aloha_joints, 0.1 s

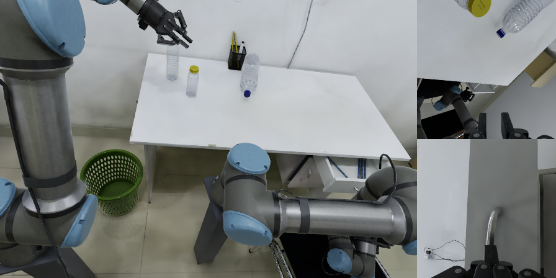R joints -201 -169 -95 -26 205 -16, -105 -896 646, 79 -48 39, 39 -9 -91, 0. L joints -109 -111 -84 -88 32 -34, 455 -229 1023, -35 -77 -53, 52 -63 57, 18. Camera -332 0 1478, 58 -29 -76, -28 -95 15
[-1.894, -1.943, -1.459, -1.531, 0.565, -0.591, 0.21, -3.502, -2.958, -1.655, -0.461, 3.586, -0.285, 0.00]

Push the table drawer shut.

[-1.894, -1.943, -1.459, -1.531, 0.565, -0.591, 0.20, -3.473, -2.943, -1.673, -0.509, 3.598, -0.343, 0.00]
